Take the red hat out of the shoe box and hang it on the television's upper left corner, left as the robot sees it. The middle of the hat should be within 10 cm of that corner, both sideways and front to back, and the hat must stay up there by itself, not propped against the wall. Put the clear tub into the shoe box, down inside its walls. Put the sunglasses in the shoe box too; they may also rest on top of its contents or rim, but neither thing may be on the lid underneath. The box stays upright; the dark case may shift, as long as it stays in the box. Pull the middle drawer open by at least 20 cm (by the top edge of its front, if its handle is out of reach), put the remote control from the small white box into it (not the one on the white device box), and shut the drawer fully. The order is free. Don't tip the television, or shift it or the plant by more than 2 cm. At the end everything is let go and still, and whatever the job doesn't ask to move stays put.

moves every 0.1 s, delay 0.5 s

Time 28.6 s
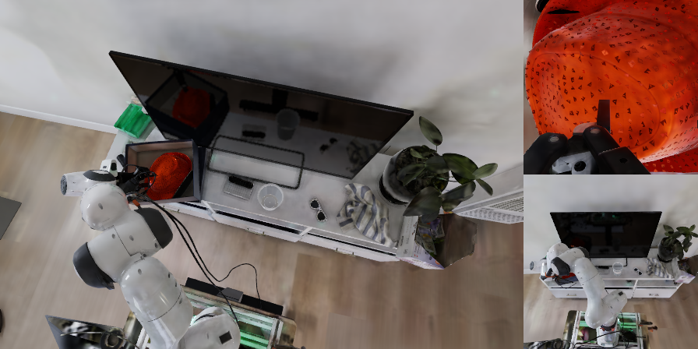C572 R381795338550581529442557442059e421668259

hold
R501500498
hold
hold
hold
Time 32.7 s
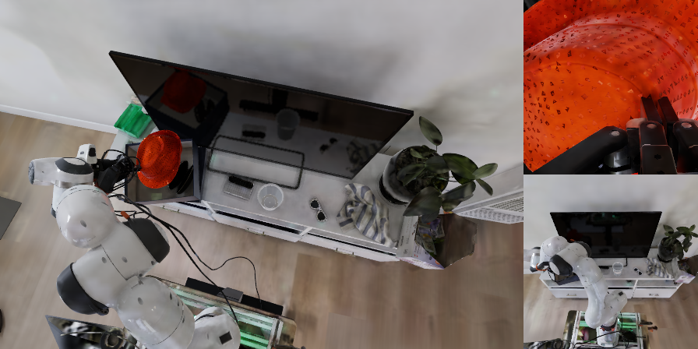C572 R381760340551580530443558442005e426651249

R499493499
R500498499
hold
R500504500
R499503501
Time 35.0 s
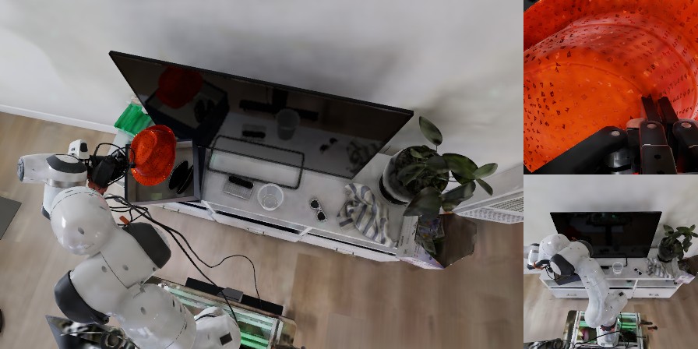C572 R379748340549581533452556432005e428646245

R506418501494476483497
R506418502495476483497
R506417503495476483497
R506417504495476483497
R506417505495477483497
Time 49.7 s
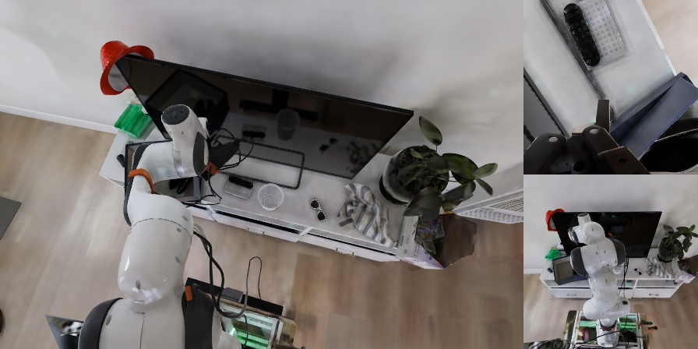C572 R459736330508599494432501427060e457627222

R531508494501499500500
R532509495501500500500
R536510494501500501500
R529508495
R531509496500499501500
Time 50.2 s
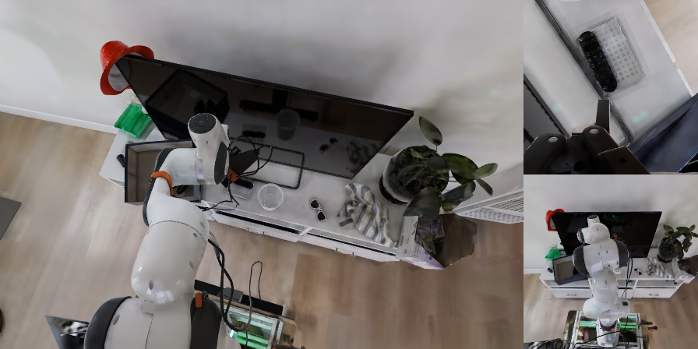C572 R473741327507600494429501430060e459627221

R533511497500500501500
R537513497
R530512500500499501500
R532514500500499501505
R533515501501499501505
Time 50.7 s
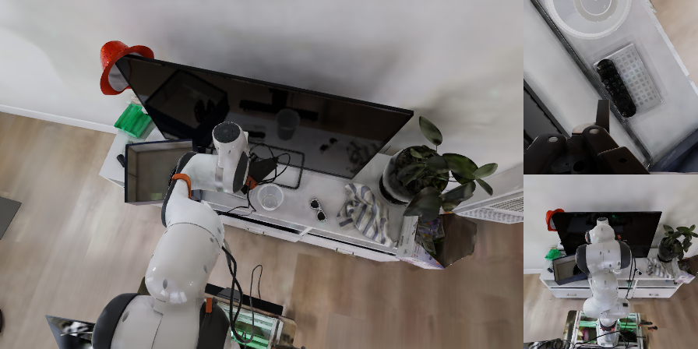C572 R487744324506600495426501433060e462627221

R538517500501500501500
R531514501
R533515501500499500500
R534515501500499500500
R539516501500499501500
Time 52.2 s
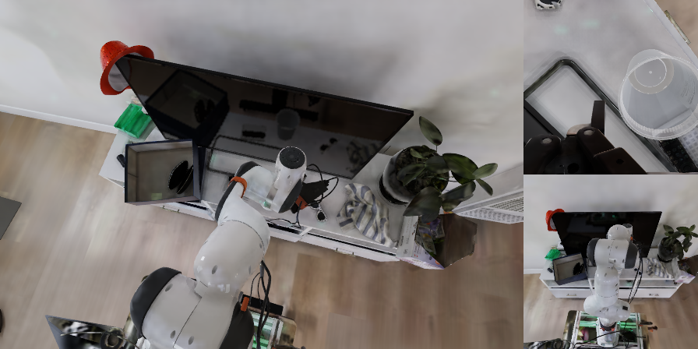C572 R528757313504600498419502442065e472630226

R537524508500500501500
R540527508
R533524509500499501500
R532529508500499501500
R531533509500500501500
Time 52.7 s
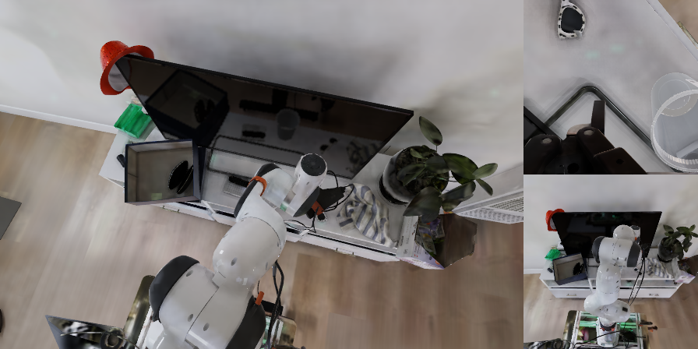C572 R541762310503600498416502445065e478634230

R533538509500500501500
R528533510
R524538511500499501500
R521543512500499501500
R519548512500500501500
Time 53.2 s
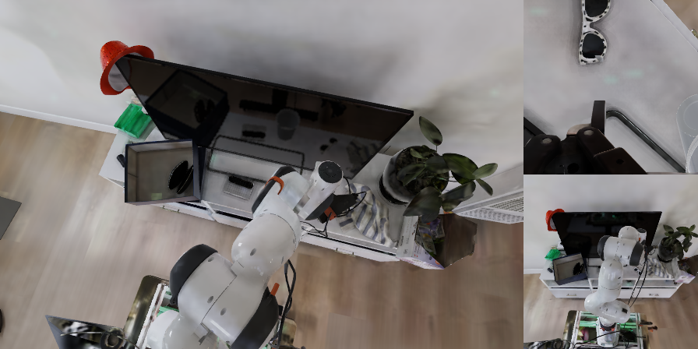C572 R553769308503600499414502449065e484638235

R515541512
R512545512500499502500
R509547513500499502500
R508550514501499502500
R506545515
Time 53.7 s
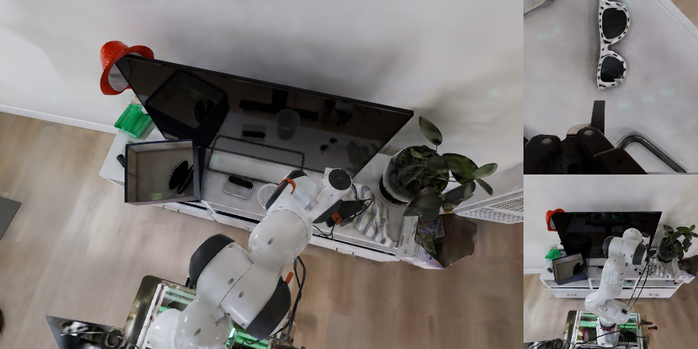C572 R562780307502600499412502453065e491645240

R505542515501498502500
R504537515
R503533515501498502500
R502529515
R502526515
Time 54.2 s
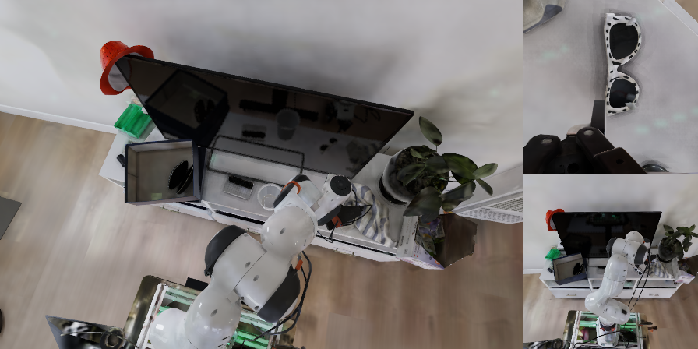C572 R566794305502600499410501457065e496653245

R501523515501498502500
R500521514501498502500
R500520514501498502500
R499520514501498502500
R499520514501498502500
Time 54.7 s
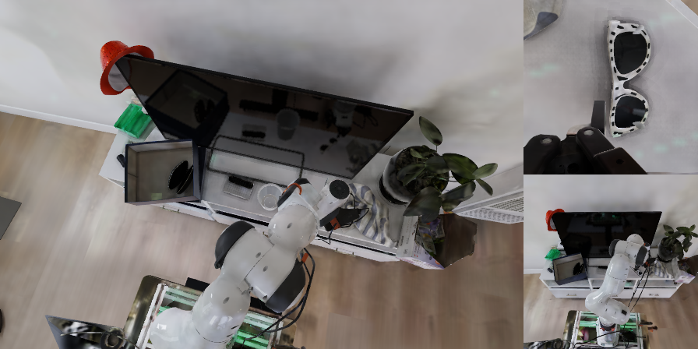C572 R567805305502600499409501458065e500660249

R499517513501498502500
R499515513501498502500
R498512513501497502500
R498510513501497502500
R497509513501497502500
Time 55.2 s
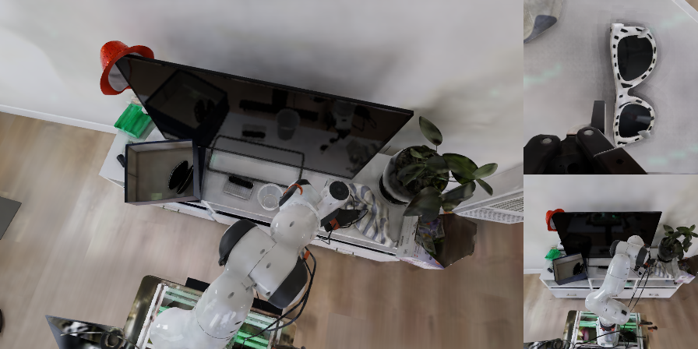C572 R568809306502600499409501459065e502664250

R497509513501497502500
R497509511501497502500
R499507507
R500504502
hold
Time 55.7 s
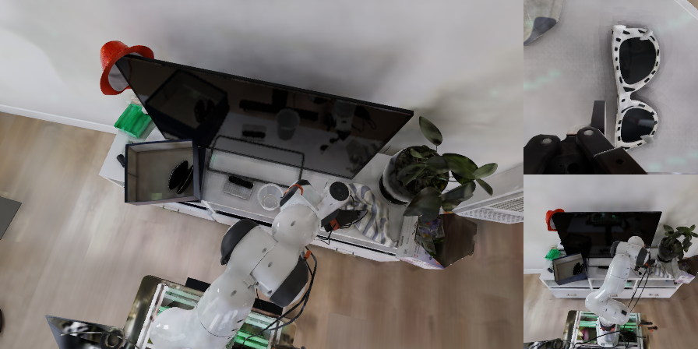C572 R568811306501600499408501460065e503665250

R499498498
R498497499
R498497499
R498498499
R498498499
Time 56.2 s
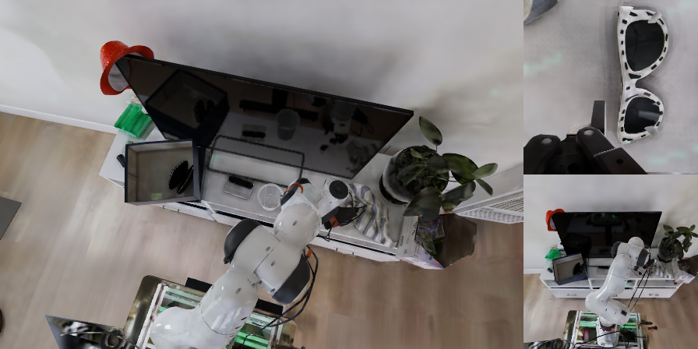C572 R568813309500600501409500458065e504668251

R498498499
R498498499
R499498499
R499498498
R499510499
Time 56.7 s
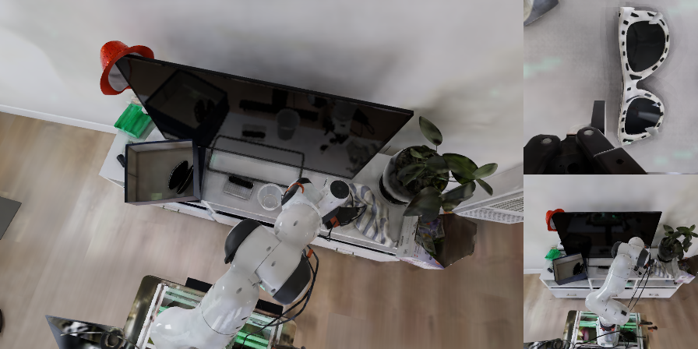C572 R568813309500600500410500457065e504669251

R500519499
R500527499499499499500
R501526500
R504527502
R507525505
R508524506
R508522506
R507518506
R507517506
R507516506
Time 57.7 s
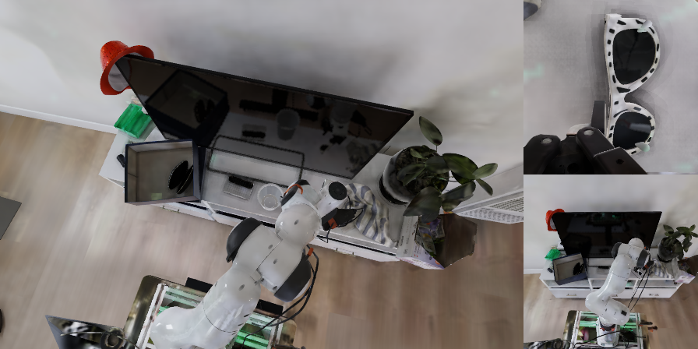C572 R566819308498600498410497457065e505671252

R507517505
R507518505
R507516505
R507513505
R507511505
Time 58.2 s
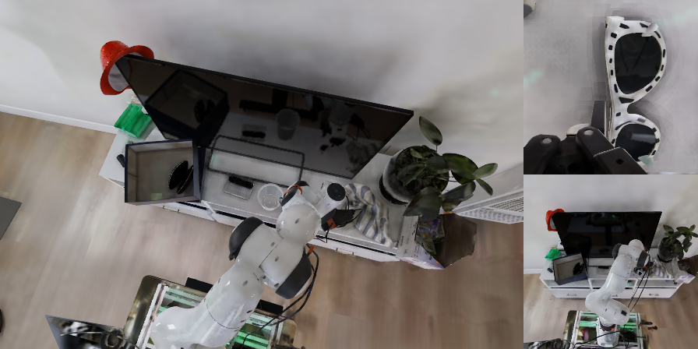C572 R566823308498600498410497457065e506675253

R507509505
R507508505
R506508504
R505508503
R504506502
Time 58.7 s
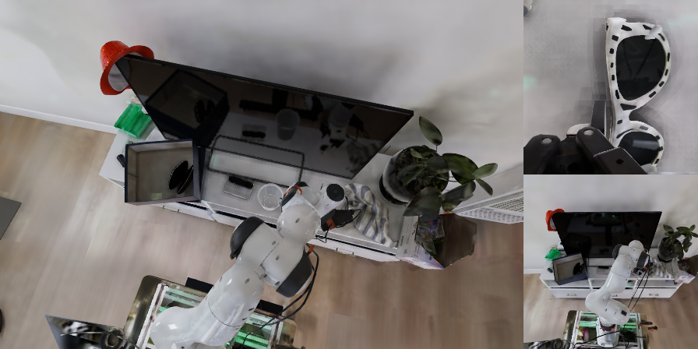C572 R566826308498600498410498457065e507677254

R502504501
hold
hold
R500498500
R500498499
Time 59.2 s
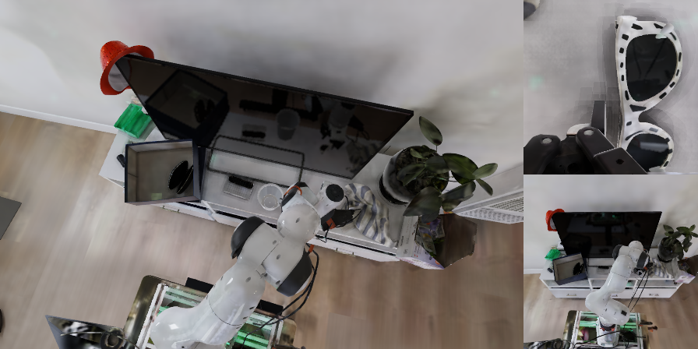C572 R567827309500600499410499457065e507678254

R500498499
R499498498
R499498498
R499498498
R499498499
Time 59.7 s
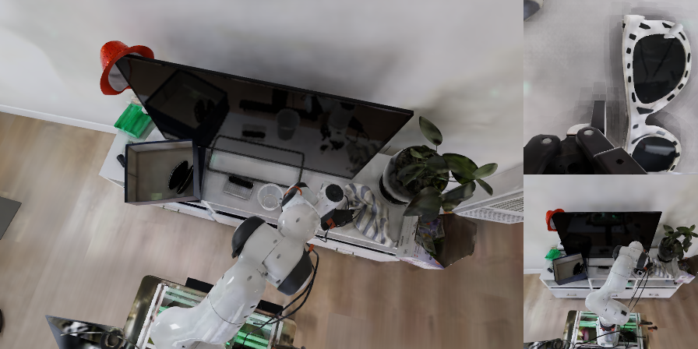C572 R568828309500600500410500456065e507680254

R499498499
R498498499
R498498499
R498498499500501501460
R498498499500501501460
R499498499500501501460
R499498499500501501460
R498499499500501501460
R498499499499500501470
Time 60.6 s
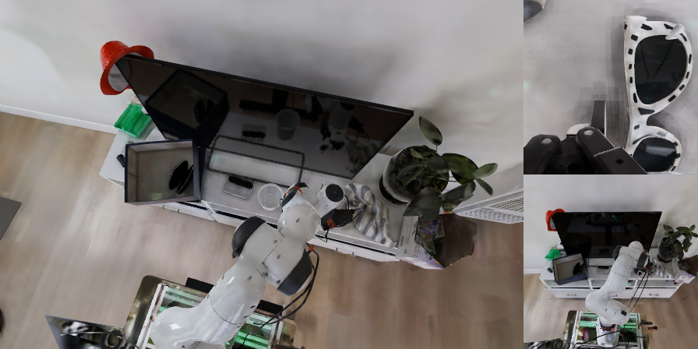C572 R568828309501600500410500456063e507680254

R498500499499500500474
R499500499500500500474
R499500500500500500474
hold
hold
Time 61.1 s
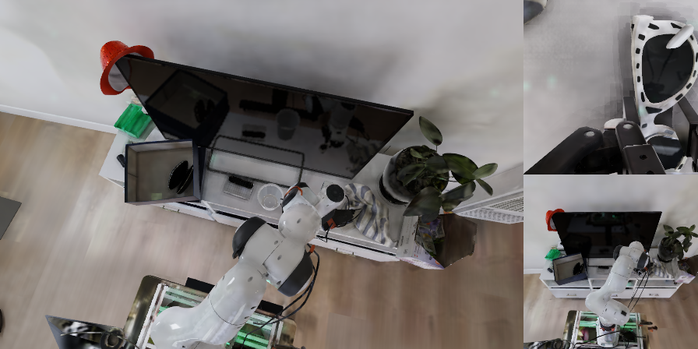C572 R568828309500600500410500457028e508679254

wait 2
R500486499
R500472499
R500449499500497500490
R499431499500495500490
R499418497499493500490
R498413494499491500490
R490413493499490500490
R483417493500489500490
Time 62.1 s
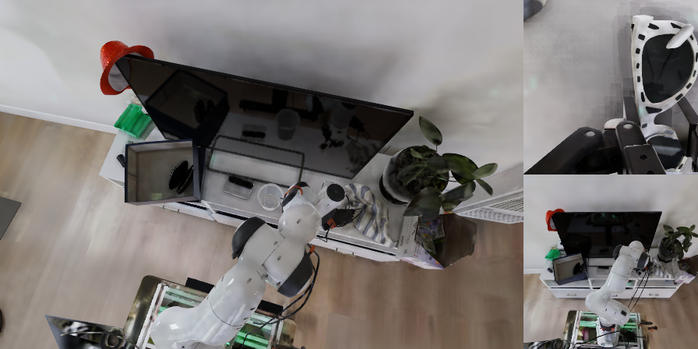C572 R568825310500600500410500457027e507676253

R465429496500487499490
R449440500500486499490
R441459502500487499490
R440473503500489500490
R446482503500491500490
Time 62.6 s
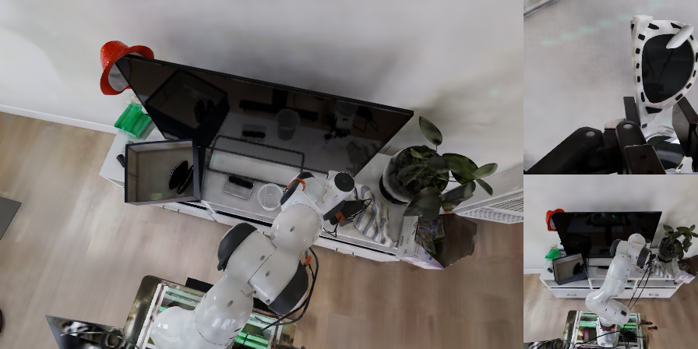C572 R568796311500600500413500451027e500659246

R462489501500493499490
R466492503500494498490
R465494505501495498490
R460495508501495498490
R467495509502496498490
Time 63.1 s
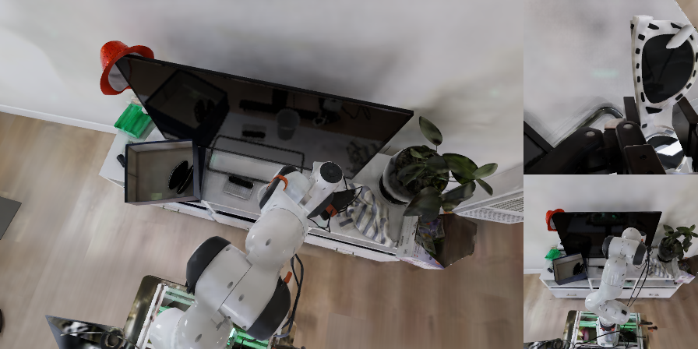C572 R550777313499600500421499439027e489643238

R466495510502496497490
R465496511503496497490
R461497512503495497490
R467497511503496498490
R466497511503496498490
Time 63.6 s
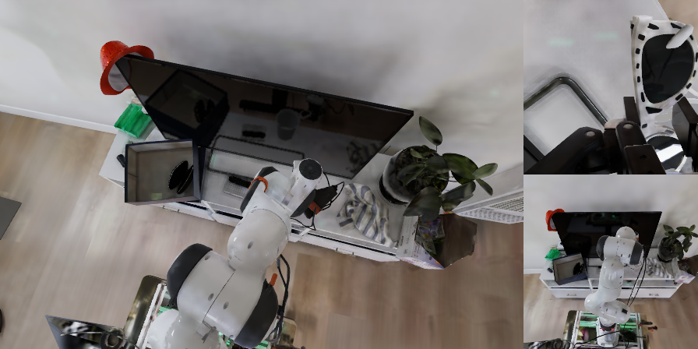C572 R534776313498600498426497433027e482638236

R465496512503496498490
R462496513503496497490
R468496513503496497490
R466496513503496498490
R464496513503496498490
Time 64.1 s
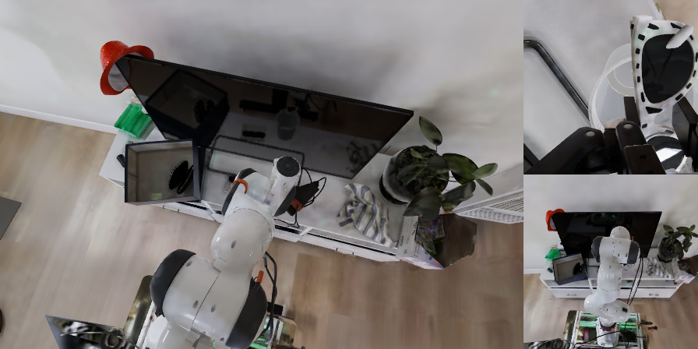C572 R518776314498600498429497429027e477635234

R461497514503496498490
R468497514503497498490
R466497514503496498490
R464496515503496498490
R460496516504496499490
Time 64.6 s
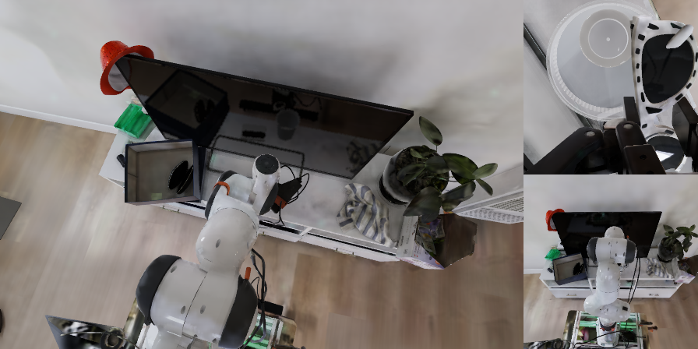C572 R504776316499600497433497425027e472634233

R466496515504496499490
R465496515504496499490
R463497515503496499490
R459497516503496499490
R465497516503496499490
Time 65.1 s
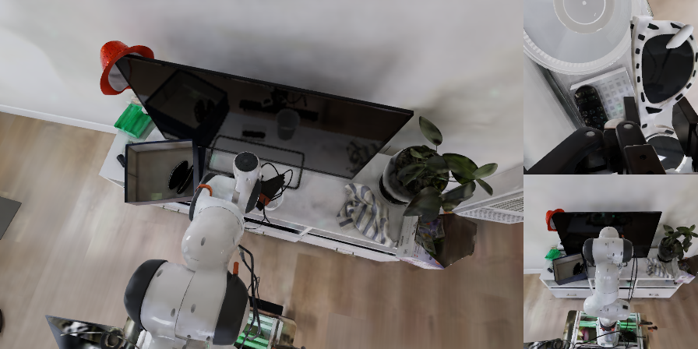C572 R489776318499600497437497422027e468633233

R464497516504496499490
R462497516504496499490
R458497517504496499490
R464498516503497499490
R462498517503496500490
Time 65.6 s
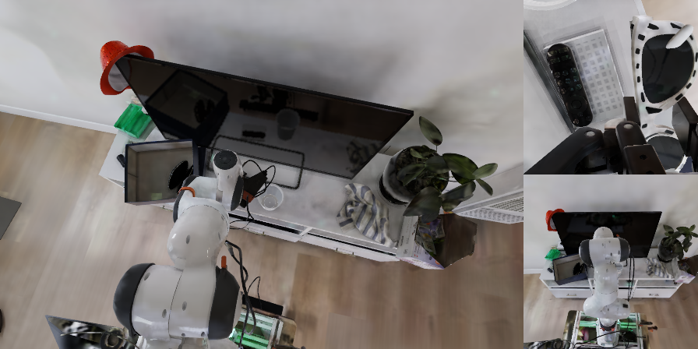C572 R474776320499600497442497419027e465632233

R461498519503496500490
R457499521503496500490
R463499521503497500490
R460500523503496500490
R458501524502496500490
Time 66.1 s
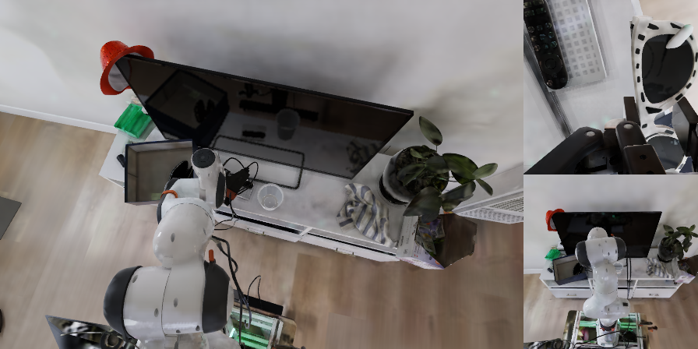C572 R459776321500600497446498416027e461632234

R454502525502496500490
R460503523502497501490
R459504523501496501490
R458504523501496501490
R453504524500496500490
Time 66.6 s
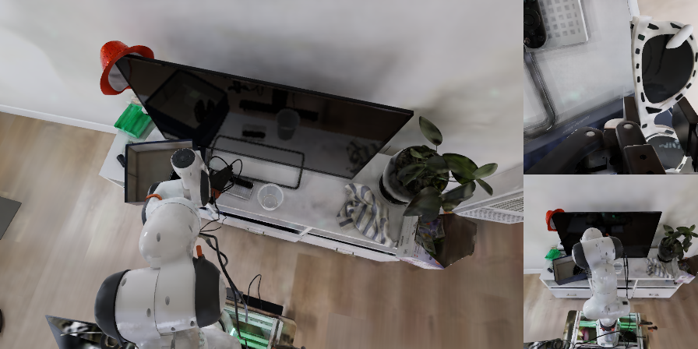C572 R445775322501600499451499413027e457633234

R459504523500497500490
R456504523500497500490
R455504523501496501490
R451504524501496501490
R458504522500496501490
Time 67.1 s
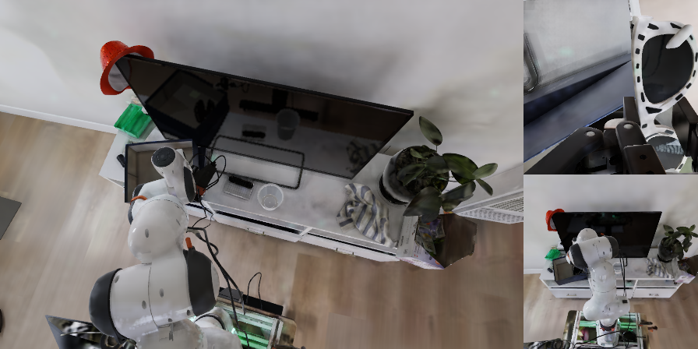C572 R430775324501600500456500410027e454634237

R456505522500496500490
R454505523500496500490
R450505523500496500490
R456505522500497501490
R455506522500497501490
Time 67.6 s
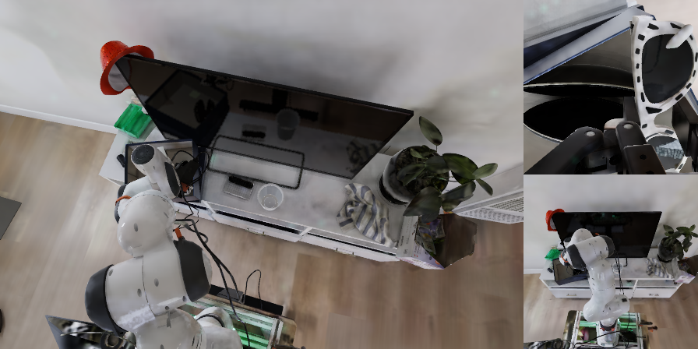C572 R415775326501600500461500408027e450637240

R453506523500497501490
R450506523500496500490
R455506521500497500490
R458507521501497501490
R464507520
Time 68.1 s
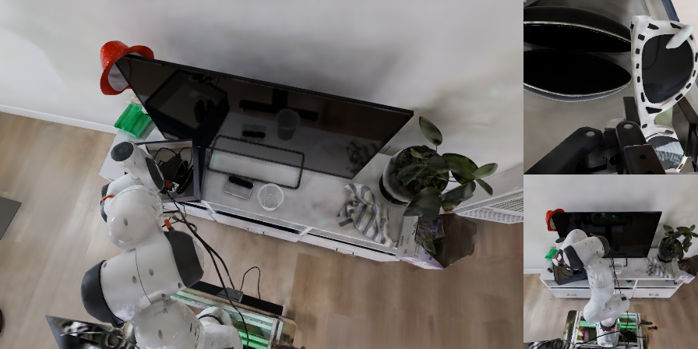C572 R400775329501600500466500406027e446640244

R468507519500498501490
R472507518
R475506517500498500490
R478506517
R480506516
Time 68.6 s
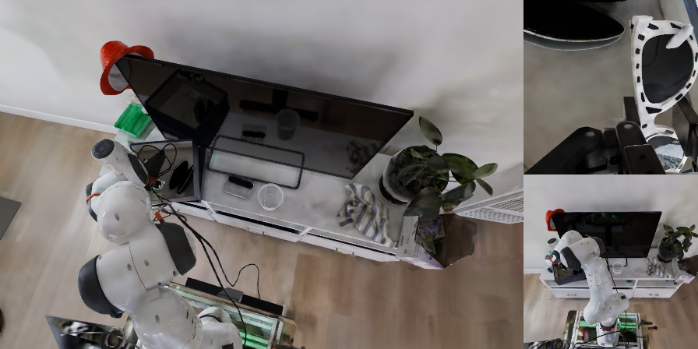C572 R386775331501600500471500404027e441644248

R481506515
R482506514
R482506514500499500490
R484506514
R487506513
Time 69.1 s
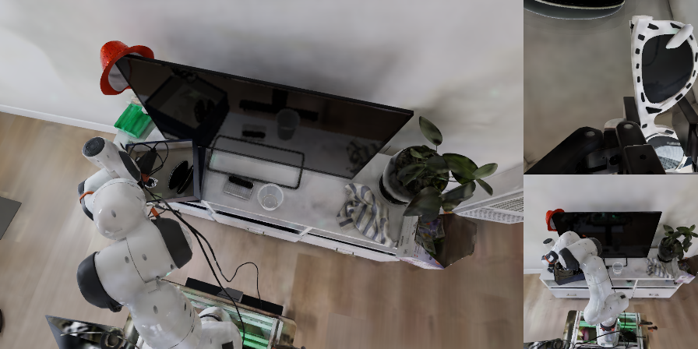C572 R379775332501600500474500404027e438647250

R490506513
R492506512
R492506512
R492505511
R493505511
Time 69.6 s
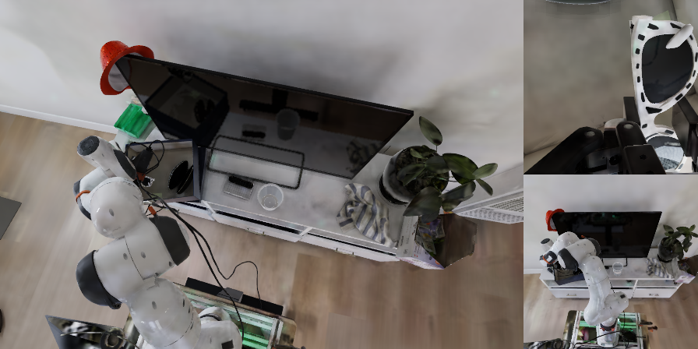C572 R375775333501600500475500403027e437649252

R495504509
R497502506
R500500503
R501498501
R502498499
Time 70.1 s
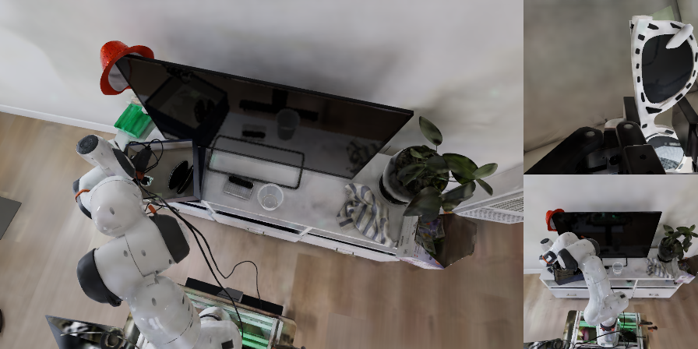C572 R374776334501600499475500403027e436650253

R502498498
R502498498
R502498498
R502498498
R502498498
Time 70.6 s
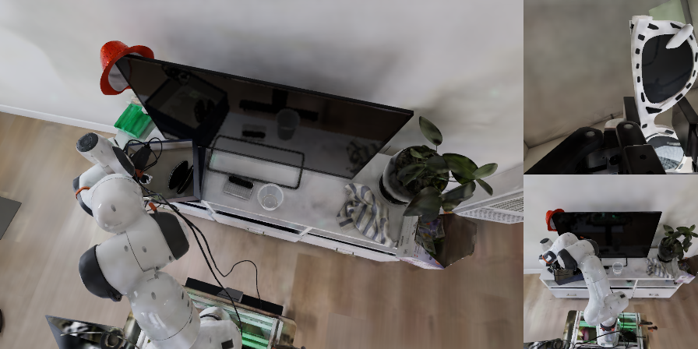C572 R372777337501600500475500403027e435653255

R502498498
R502498498
R502513498
R502528497
R501534498
R497545500
R495552502
R494547503
R494550504501500503490
R493551506502500503490
R493544507502500503490
R492545508
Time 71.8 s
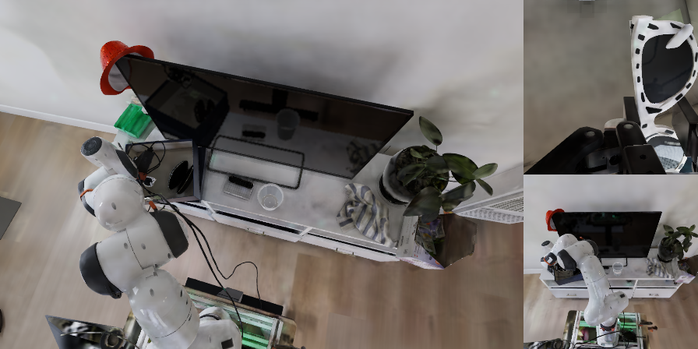C572 R374784335503600499475500403027e434655256

R491542508
R491539509
R491536509
R491532509
R491527509
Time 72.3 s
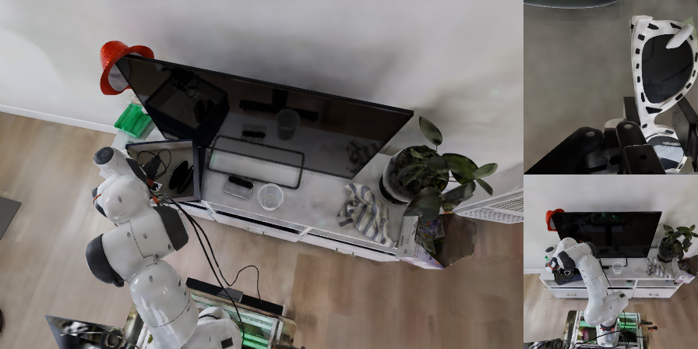C572 R375800334503600499475500403027e432662261

R492523509
R492520508
R492519508
R492519507
R493519507
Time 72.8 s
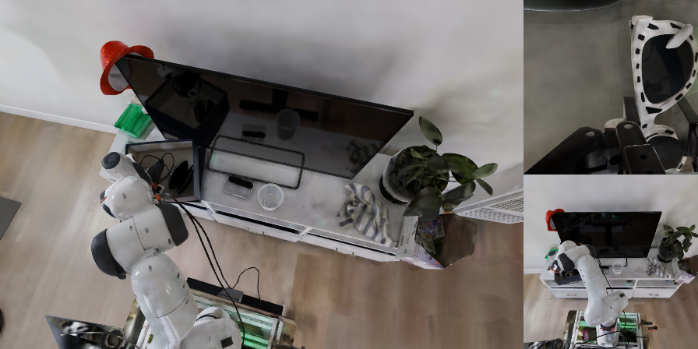C572 R375810334502600499475500403027e430669264

R493518506
R493516506
R493513506
R493511506
R493509506
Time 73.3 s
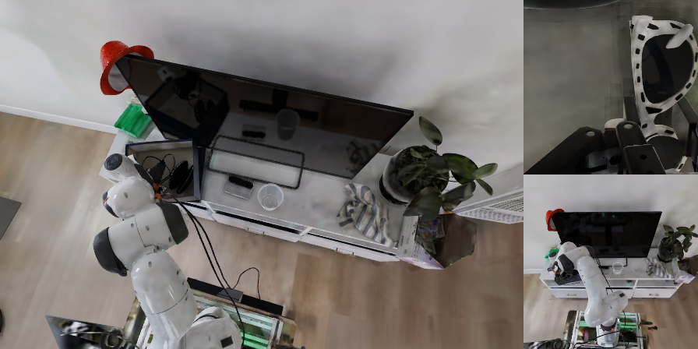C572 R374815334502600499475500403027e429672265

R494509506
R495509505
R496507504
R498504502
R499501501
